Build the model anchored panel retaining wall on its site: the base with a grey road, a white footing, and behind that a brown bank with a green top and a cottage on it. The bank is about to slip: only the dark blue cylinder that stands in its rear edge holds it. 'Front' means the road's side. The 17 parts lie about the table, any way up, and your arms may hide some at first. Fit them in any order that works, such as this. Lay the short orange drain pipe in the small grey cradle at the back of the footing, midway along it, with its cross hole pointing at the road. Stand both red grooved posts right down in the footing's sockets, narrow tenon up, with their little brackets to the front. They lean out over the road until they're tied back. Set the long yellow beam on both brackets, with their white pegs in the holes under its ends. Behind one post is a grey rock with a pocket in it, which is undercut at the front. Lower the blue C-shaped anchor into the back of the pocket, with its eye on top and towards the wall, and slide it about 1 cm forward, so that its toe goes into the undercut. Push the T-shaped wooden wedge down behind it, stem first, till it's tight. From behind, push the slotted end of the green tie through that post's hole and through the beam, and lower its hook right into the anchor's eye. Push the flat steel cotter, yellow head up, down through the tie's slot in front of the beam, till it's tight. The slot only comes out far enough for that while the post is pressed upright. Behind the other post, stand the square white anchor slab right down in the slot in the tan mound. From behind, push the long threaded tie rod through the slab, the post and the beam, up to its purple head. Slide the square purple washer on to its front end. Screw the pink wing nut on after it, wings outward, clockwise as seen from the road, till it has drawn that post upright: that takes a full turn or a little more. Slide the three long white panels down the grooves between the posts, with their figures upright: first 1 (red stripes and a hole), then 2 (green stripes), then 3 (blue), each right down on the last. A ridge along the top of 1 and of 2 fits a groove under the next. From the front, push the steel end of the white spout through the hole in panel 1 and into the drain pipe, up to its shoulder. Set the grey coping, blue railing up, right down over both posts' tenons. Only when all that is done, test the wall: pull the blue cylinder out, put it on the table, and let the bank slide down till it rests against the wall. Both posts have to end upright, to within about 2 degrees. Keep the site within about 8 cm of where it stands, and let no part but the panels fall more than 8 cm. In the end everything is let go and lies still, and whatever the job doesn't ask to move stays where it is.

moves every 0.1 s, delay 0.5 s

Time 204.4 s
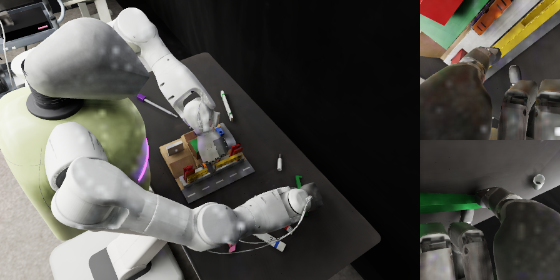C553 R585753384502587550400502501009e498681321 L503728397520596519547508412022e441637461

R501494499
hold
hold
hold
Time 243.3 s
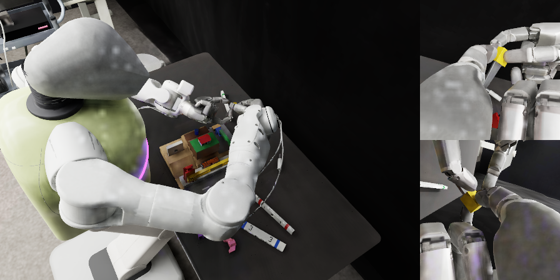C553 R524697439437551558422454456011e507660321 L517697436594474522528520406032e389687474

L492486499
L498497500
hold
hold
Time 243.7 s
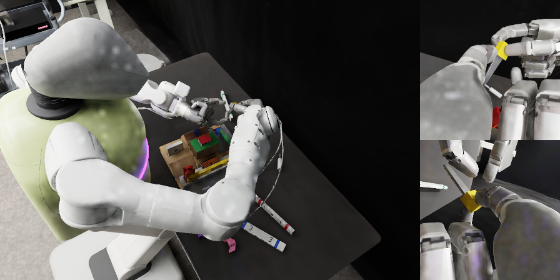C553 R524697439437551558422454456011e507660321 L514697436594474522528520406032e386686475

R504485483501500494491
R508470465503500489491
R514465458504502486491
R512466459504501486491
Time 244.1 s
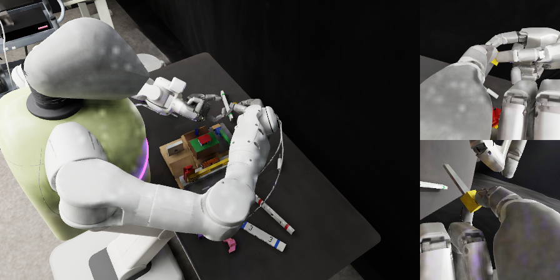C553 R524697439437551558422454456011e507659319 L512692435594474522528520406032e384685476

R511465458504501486491
R511465458504501487491
R507480476502501493491
R502495494
hold
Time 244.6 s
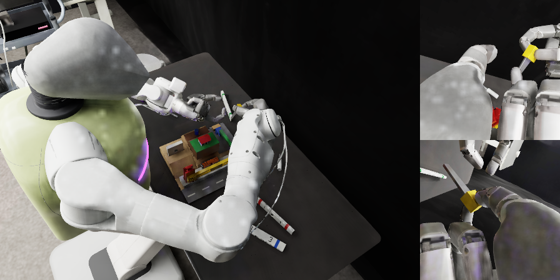C553 R527685425446558561416469455011e505654306 L512692435594474522528520406032e384685476

hold
hold
R503510500500501499491e500504500
R511536500502503496491e498515501
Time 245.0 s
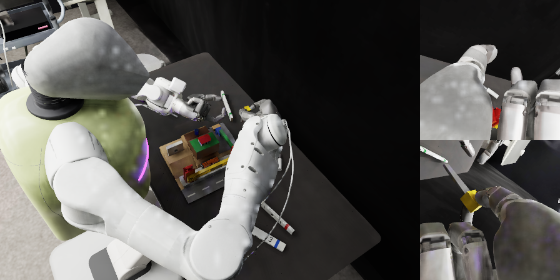C553 R530674413455562564412483455011e501650293 L512692435594474522528520406032e384685476

R515565499503504493491e496527501
R509584494503502490491e493533500
R497587489502499489491e490534499
R487575487501497490491e489530497
R487548491501497494491e492519498
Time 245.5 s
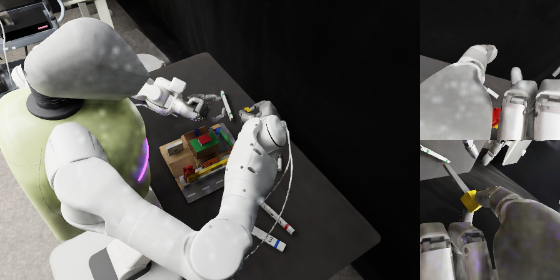C553 R532678413457563565411485456011e501652293 L512692435594474522528520406032e384685476

R494518496e497507499
R499503499
hold
hold
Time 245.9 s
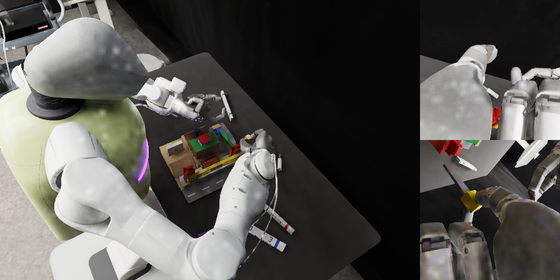C553 R533711410468566568410500457011e498664293 L512692435594474522528520406032e384685476

hold
L499502489495502500500e502503498
L498506463483509500500e507509493
L496506439471515500500e512515487
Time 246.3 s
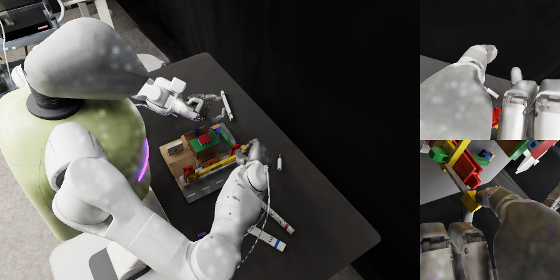C553 R531720408469567568411504455011e496668293 L512692435594474522528520406032e385685476

L493502431465516500500e515517484
L491498440467514500500e514515485
L493497462479508500500e509510490
L497498486492503500500e504504496
L500499498
hold
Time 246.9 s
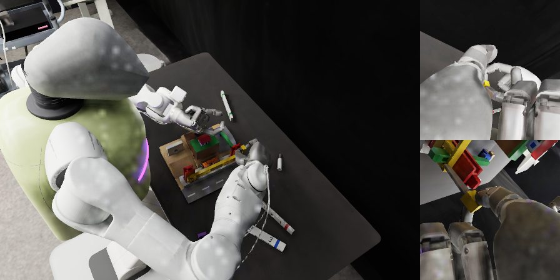C553 R531720408469567568411504455011e496668293 L510694417597481515513490401032e388689473

hold
hold
R500501501
R500503501501501499491
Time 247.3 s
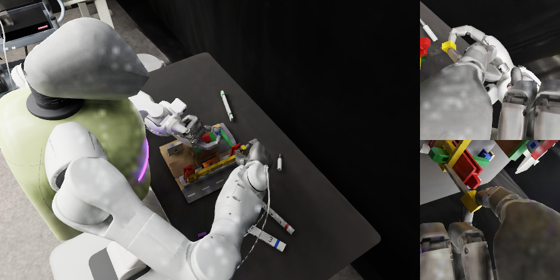C553 R531720408469567568411504455011e496668293 L508693403598484509503465406032e391692469

R499503502
R498503502
R499504501
R500504501500501499491
R499502502
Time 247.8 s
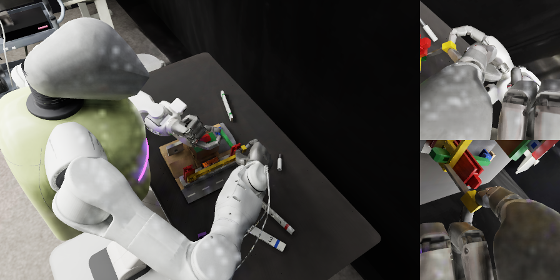C553 R531720408469567568411504456011e496668293 L508693404598484509503465406032e391692469

R498501503
R498500504
R498500504
R498500503
